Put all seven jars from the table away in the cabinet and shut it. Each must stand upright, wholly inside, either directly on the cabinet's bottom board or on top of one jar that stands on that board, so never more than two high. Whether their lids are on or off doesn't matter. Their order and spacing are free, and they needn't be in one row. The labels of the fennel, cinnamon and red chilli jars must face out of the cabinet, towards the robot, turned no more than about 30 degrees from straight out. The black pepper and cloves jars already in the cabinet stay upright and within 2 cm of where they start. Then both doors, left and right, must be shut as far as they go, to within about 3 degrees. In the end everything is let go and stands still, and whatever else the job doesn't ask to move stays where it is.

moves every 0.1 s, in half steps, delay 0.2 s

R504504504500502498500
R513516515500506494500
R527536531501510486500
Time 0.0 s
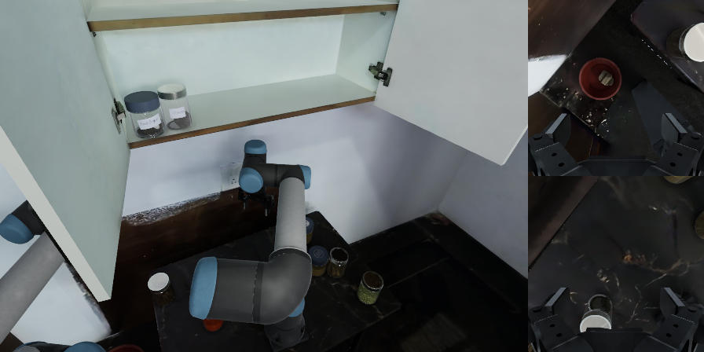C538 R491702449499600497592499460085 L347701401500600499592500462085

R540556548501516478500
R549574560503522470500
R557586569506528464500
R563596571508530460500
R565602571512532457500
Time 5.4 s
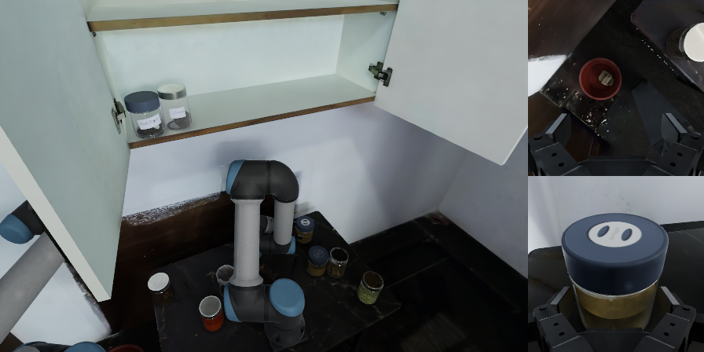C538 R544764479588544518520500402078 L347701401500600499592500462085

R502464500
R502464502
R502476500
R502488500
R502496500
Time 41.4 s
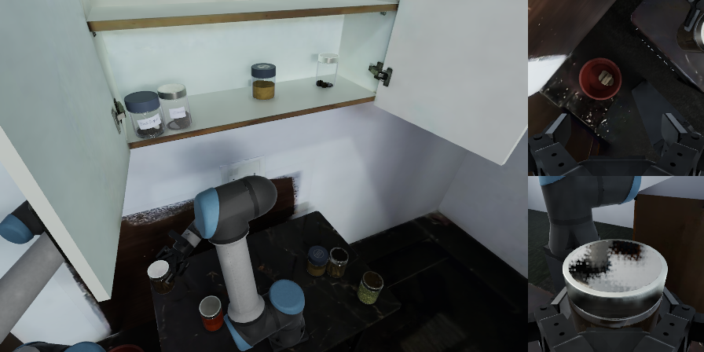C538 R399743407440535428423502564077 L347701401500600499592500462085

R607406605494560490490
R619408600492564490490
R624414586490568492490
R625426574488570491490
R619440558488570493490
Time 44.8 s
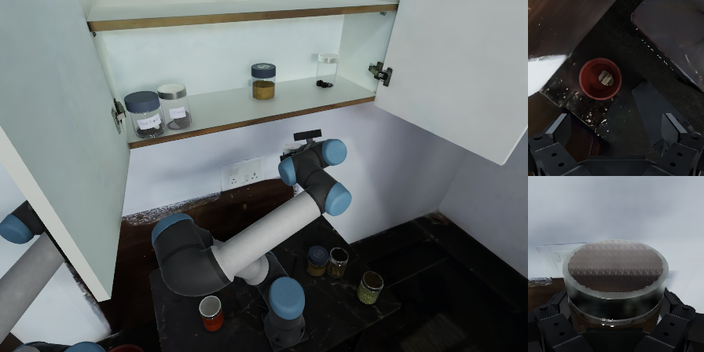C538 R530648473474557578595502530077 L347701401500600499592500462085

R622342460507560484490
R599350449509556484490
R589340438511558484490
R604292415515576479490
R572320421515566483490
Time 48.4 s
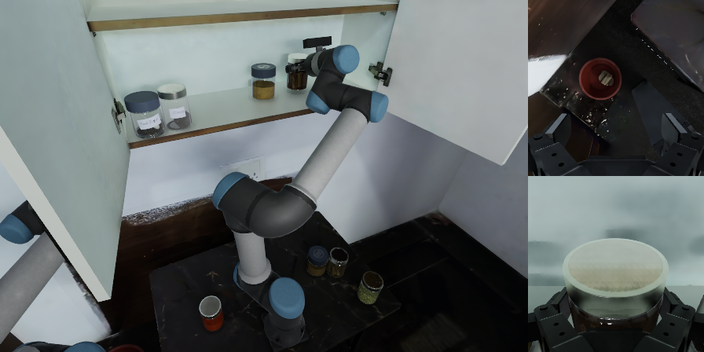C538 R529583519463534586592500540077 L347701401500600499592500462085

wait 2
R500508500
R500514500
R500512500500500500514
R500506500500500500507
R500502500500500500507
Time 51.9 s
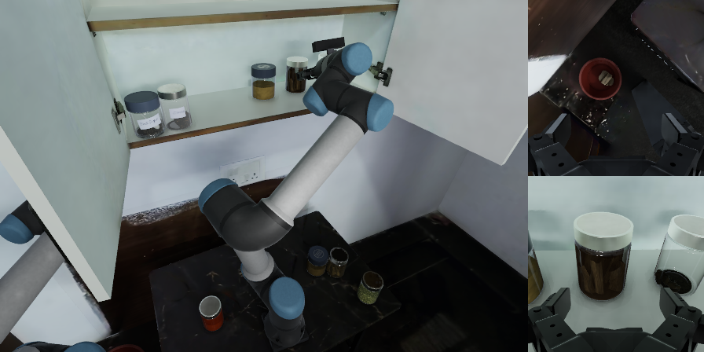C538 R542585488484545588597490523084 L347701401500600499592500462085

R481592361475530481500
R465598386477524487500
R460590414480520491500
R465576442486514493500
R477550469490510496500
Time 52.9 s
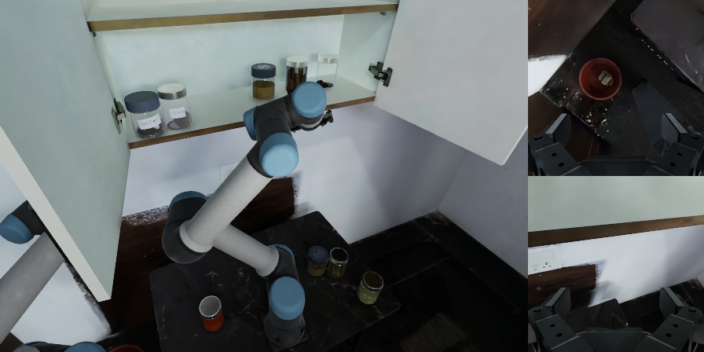C538 R535610454514563576597477501085 L347701401500600499592500462085

hold
R502504500500496500500
R502514502498490502500
R504532508494480502500
R505552514490470504500
R503572522488458503500
R497592528486448503500
R484612537484438503500
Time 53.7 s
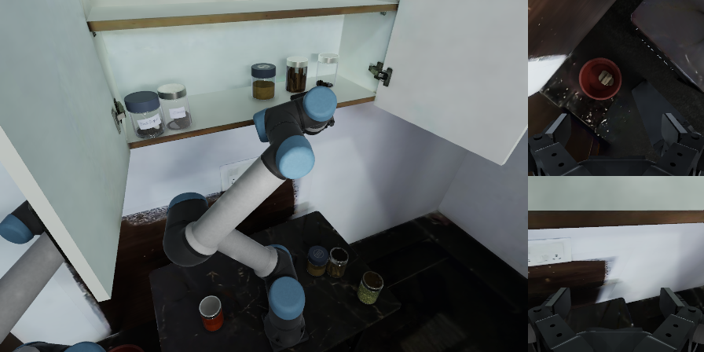C538 R535617456503566575596478515084 L347701401500600499592500462085

R468632543484430503500
R448650546482422503500
R424668544482414503500
R400682537482406505500
R377692524484402507500
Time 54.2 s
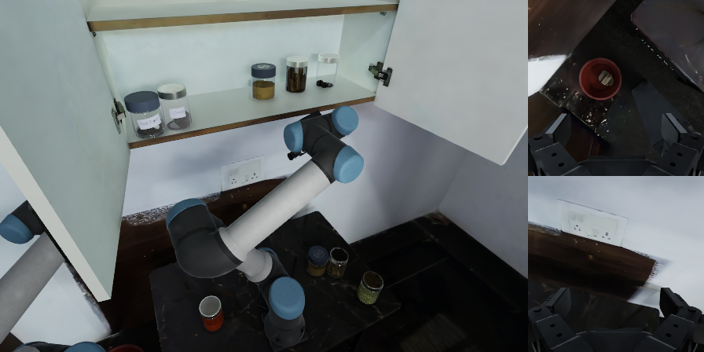C538 R528644464466575557576485564084 L347701401500600499592500462085

R354698503484398507500
R337700478486396509500
R328698448485394511500
R328692416485394513500
R335682386483394515500
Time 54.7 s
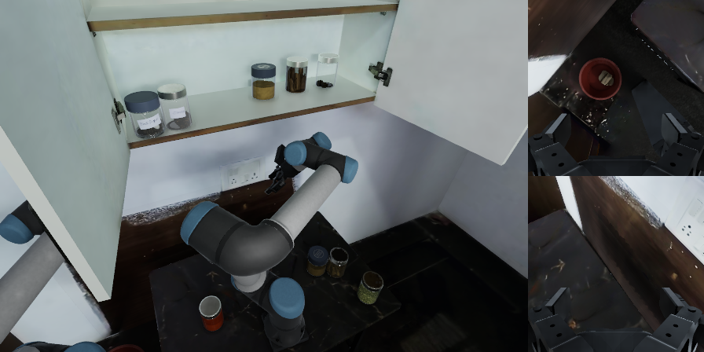C538 R494692465434575501500499600084 L347701401500600499592500462085

R349670359483398517500
R369654340483404519500
R392636327483410519500
R418616326481416519500
R442598329481424519500
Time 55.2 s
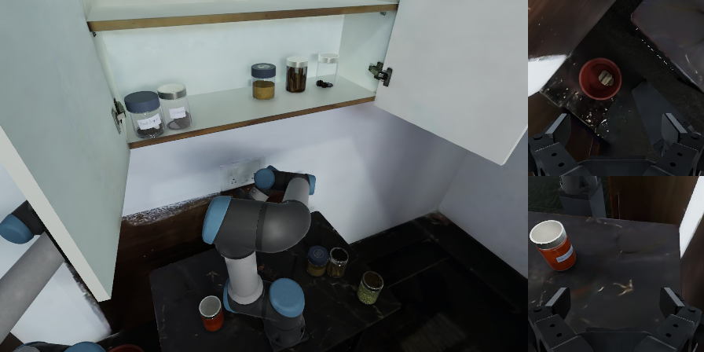C538 R464726437445565448435505575084 L347701401500600499592500462085

R464582340481434517500
R481564359483444513500
R493548386485456511500
R500532414488468507500
R503520446492480506500
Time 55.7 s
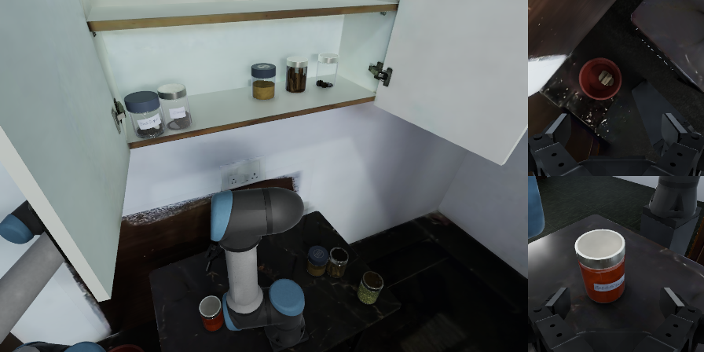C538 R453746402474550417405502531084 L347701401500600499592500462085

R501508476496492502500
R500504494
hold
hold
hold
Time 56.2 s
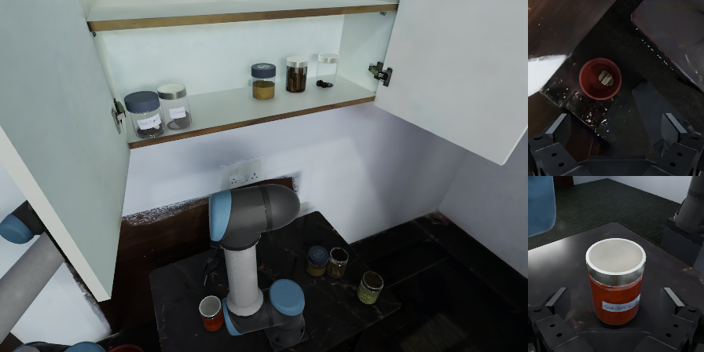C538 R453749393482545413402500520084 L347701401500600499592500462085

hold
R494508490500490500500
R491514484500480500500
R487520477500472500500
R491514486500480500500
R489514485500482500500
R489514485500480500500
R485518481500474500500
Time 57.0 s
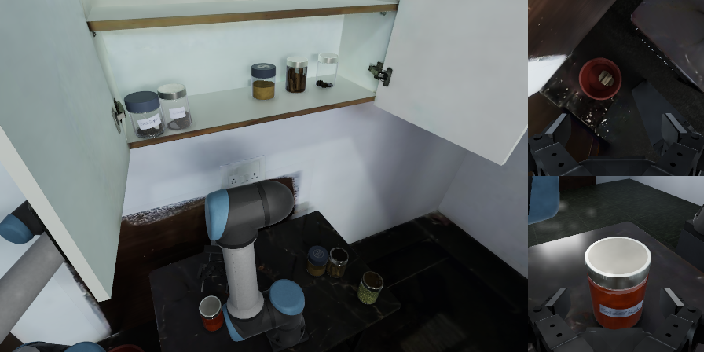C538 R452752390495545411400500506084 L347701401500600499592500462085

R491512488502480500500
R495512486502490500500
R501514480
R501520474
R501520472
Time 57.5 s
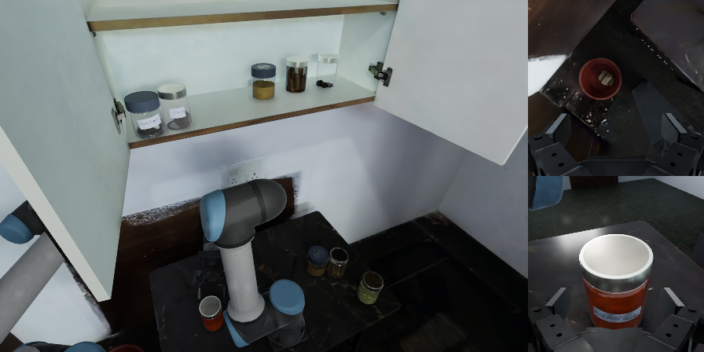C538 R450755386506546411400500493084 L347701401500600499592500462085

R499518474
R501518472
R501518472
R501512474
R499504476
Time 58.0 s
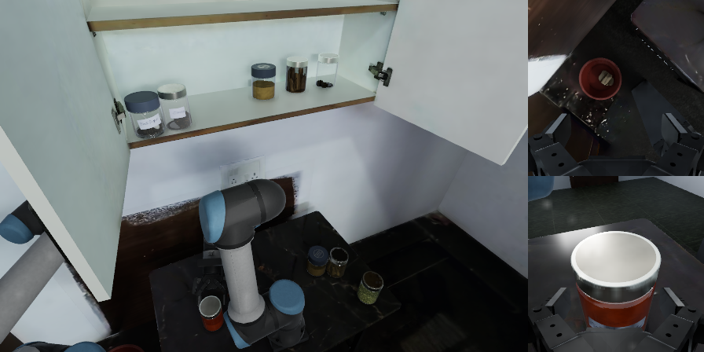C538 R450760379506546411400500493084 L347701401500600499592500462085

R501500482
R501500484
R500498492500500500470
R498494496500500500470
R498494500500500500471
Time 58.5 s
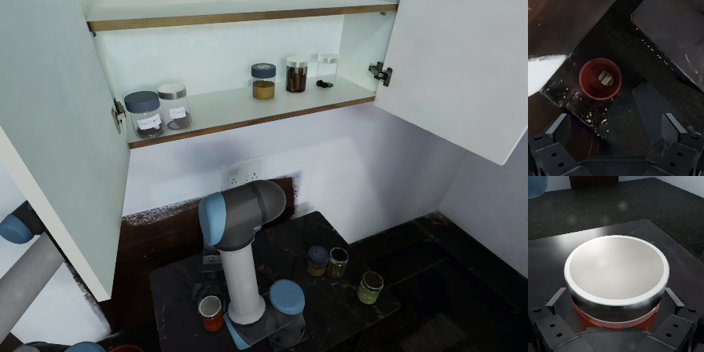C538 R450761375506546411400500493084 L347701401500600499592500462085

R498492502500500500477
R498484502500500500477
R498472502500500500477
R498466502
R498466502
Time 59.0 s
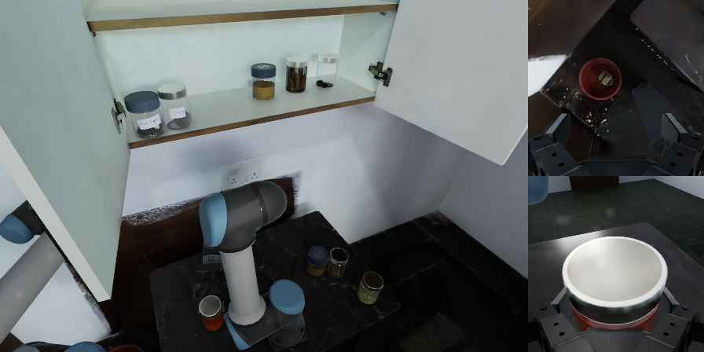C538 R450759375507545411400500493078 L347701401500600499592500462085

R500464502
R498464502
R498464502
R498478502
R500490502
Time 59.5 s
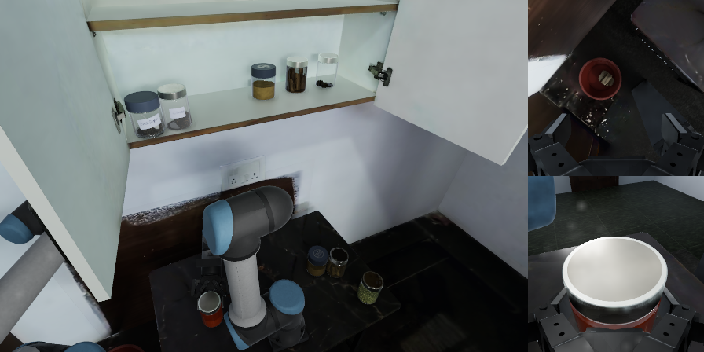C538 R450751375507545411400500493078 L347701401500600499592500462085

hold
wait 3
R500494510500504500490
R501480530500510500490
R503458560498518498490
R510434591498528496490
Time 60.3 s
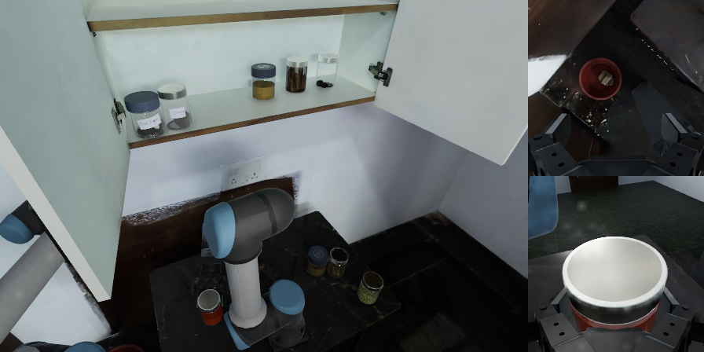C538 R451748377505545411400500495078 L347701401500600499592500462085

R523412615496538494490
R540392628496546492490
R560374633492550492490
R578360628492554494490
R594348619490556494490
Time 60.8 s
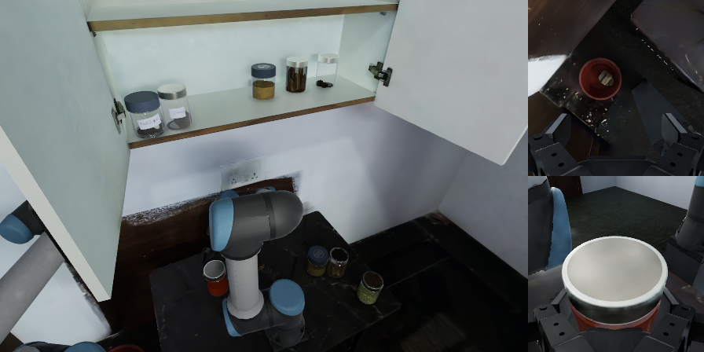C538 R455731398484543411402505520078 L347701401500600499592500462085

R607342599492558494490
R611338575490558494490
R610340549490556496490
R601346529490554498490
R588360512492548498490
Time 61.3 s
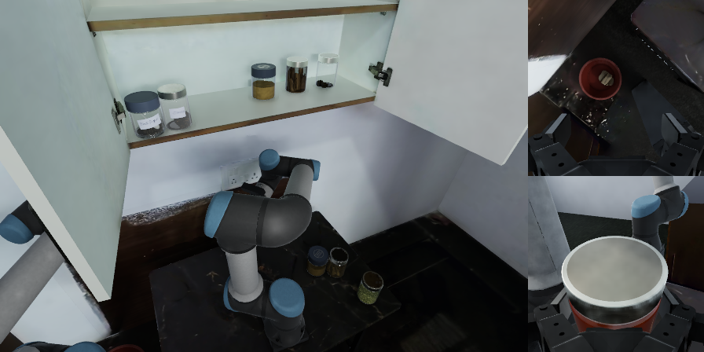C538 R477696421448538423420512559078 L347701401500600499592500462085

R570378499492544500490
R552398492492536500490
R536424492494528500490
R520454493498516500490
R508480496500506500490
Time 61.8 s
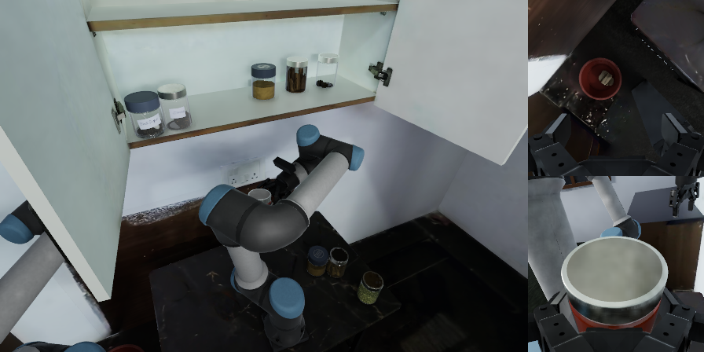C538 R494668423425534443445517582078 L347701401500600499592500462085

R502494498
hold
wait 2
R506494508500506496490
R517482529503520488490
R535462558505542478490
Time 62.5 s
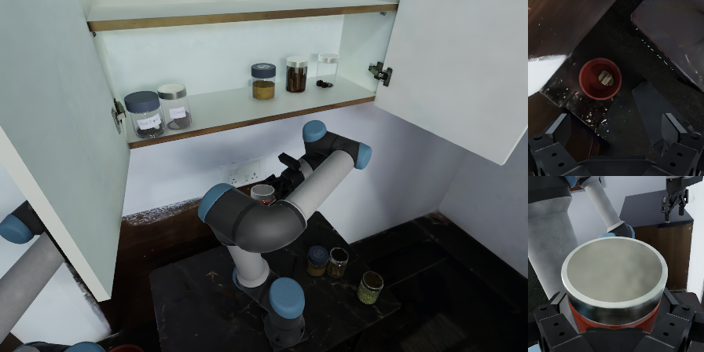C538 R496664422422534447450518584078 L347701401500600499592500462085

R556436585508564468490
R581410602510584462490
R605382609512600459490
R625358604514612459490
R636332591516620463490
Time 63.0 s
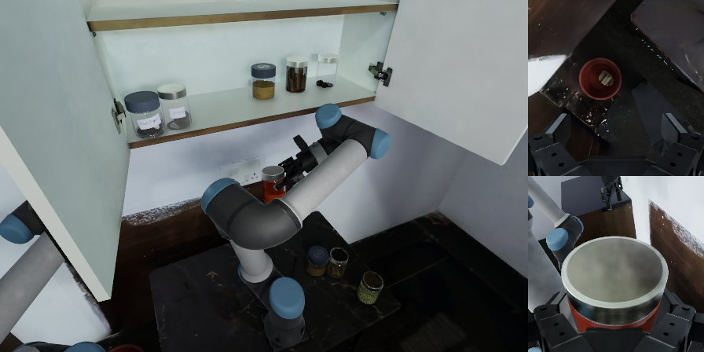C538 R507651438416552484494520598078 L347701401500600499592500462085

R639314569520622467490
R632300548525618473490
R615300527527610475490
R589306514529598479490
R564326505527584481490
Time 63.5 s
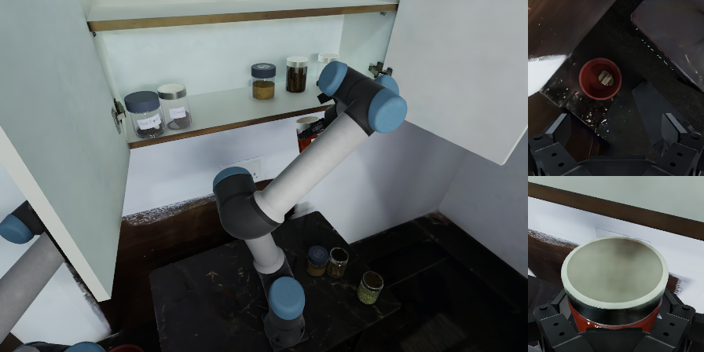C538 R537611455454568558577497564078 L347701401500600499592500462085

R542354502525566485490
R526390499521548487490
R514430501514528493490
R506468500506512496490
R502492500
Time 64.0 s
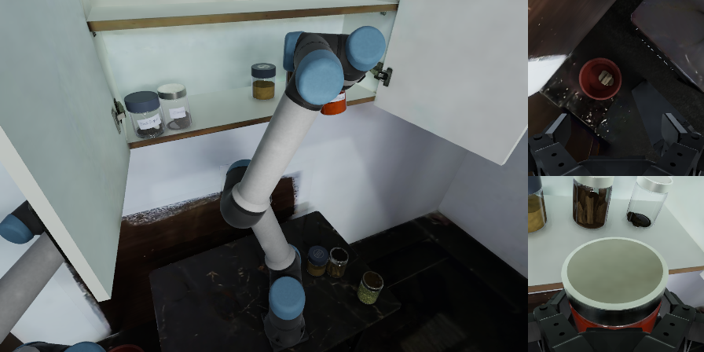C538 R549578456503557582597479511078 L347701401500600499592500462085

hold
hold
hold
hold
R502498506502498500490
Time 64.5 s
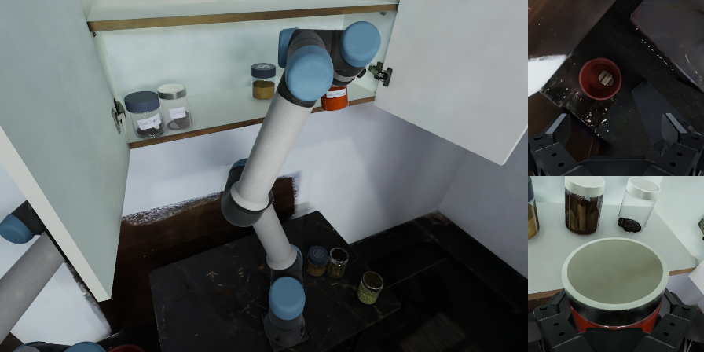C538 R549575456506555583597478507078 L347701401500600499592500462085

R503500520504490504490
R502502542506480510490
R497508568507470516490
R485514595507464520490
R466524617507458524490
R444530625505458524490
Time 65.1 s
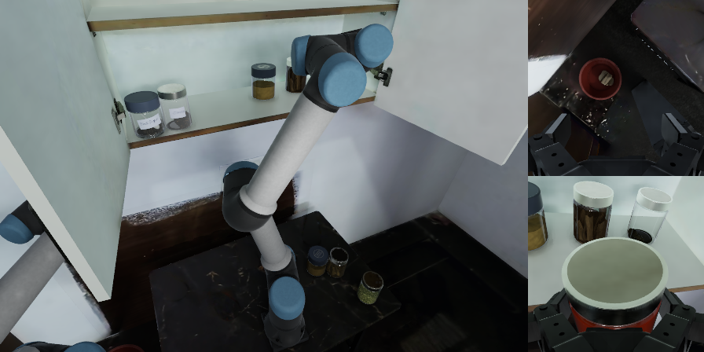C538 R549576466489552585596485522078 L347701401500600499592500462085

R430534617503462522490
R429532597501468518490
R449524564499478514490
R475512531500490508490
R494504510
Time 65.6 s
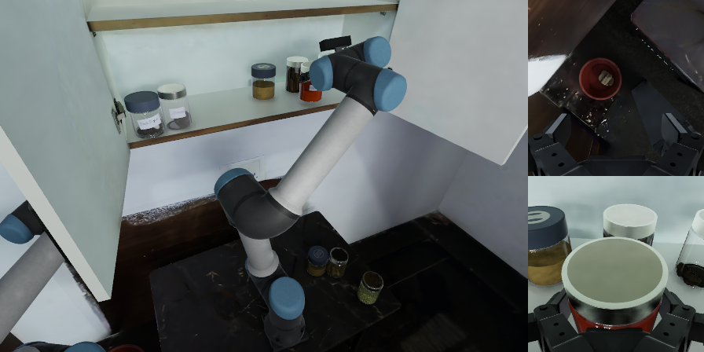C538 R537582488460546579589498546078 L347701401500600499592500462085

hold
hold
hold
R498508500
R498514500
R498512500500500500514
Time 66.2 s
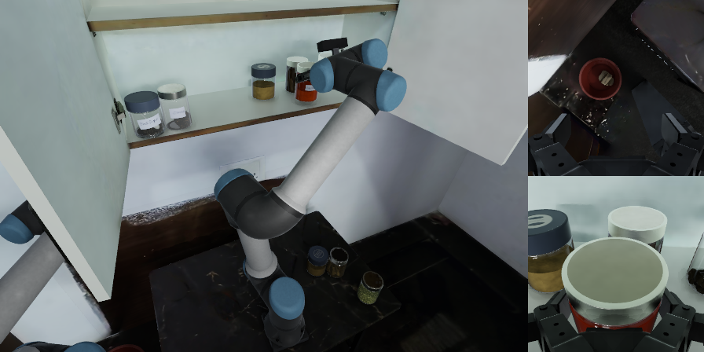C538 R535583491457545578588500548078 L347701401500600499592500462085

R500504500500500498507
R500498500500500498507
hold
hold
hold
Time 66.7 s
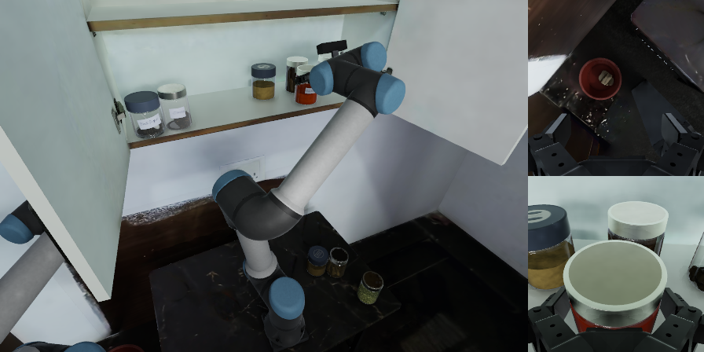C538 R535585491457545578588500548085 L347701401500600499592500462085

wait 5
R504492492
R507484484
R511476478
R513476479
R515476481
R513484487
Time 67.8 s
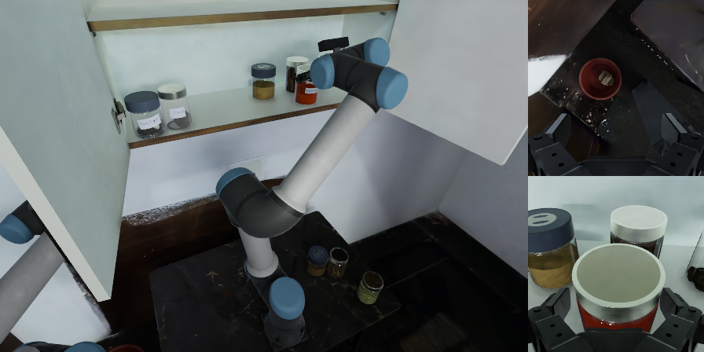C538 R536581488457546578587500548085 L347701401500600499592500462085

R508492494
R504500498
hold
hold
hold
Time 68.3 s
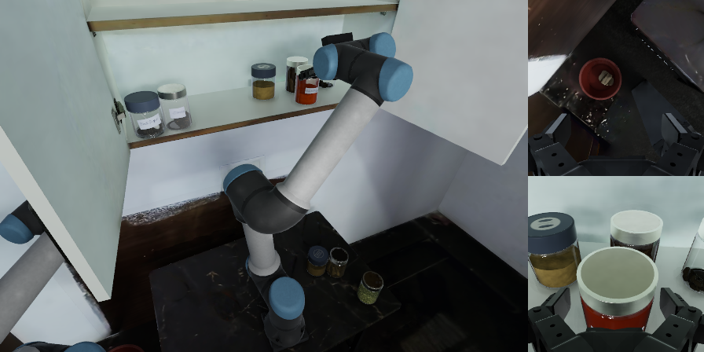C538 R537579486457546578588499548085 L347701401500600499592500462085

hold
R504514490496498494500
R514550465491496478500
R527596427482490455500
R533630395473484441500
R532638379469478438500
R523622385468478450500
R514582417478482467500
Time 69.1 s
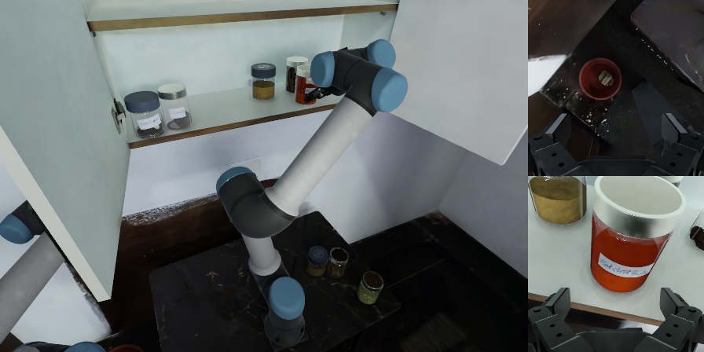C538 R542596473467565569581483555085 L347701401500600499592500462085

R506538460489492485500
R500510490
hold
hold
hold
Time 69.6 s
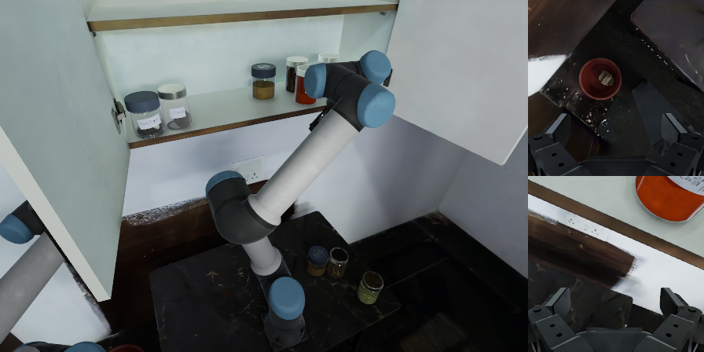C538 R545610460475578557572476565085 L347701401500600499592500462085

R504508500498496500500
R518532503492488500500
R534566508486474497500
R549604514478460497500
R557640519472446499500
R559672523466434500500
R555700523464420502500
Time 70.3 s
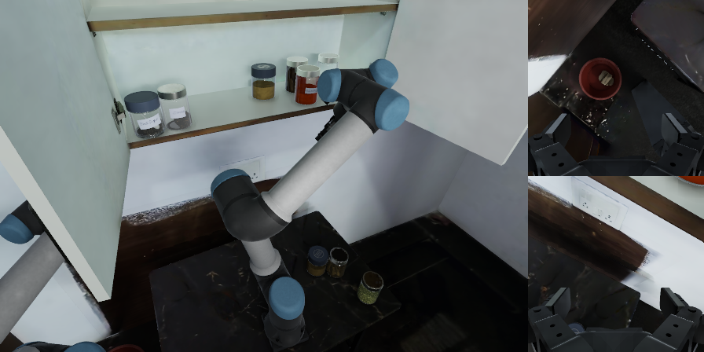C538 R551623461467584544559481579085 L347701401500600499592500462085

R545722524462408504500
R531738520459398510500
R515746517459390514500
R502748508459384520500
R488744499461382526500
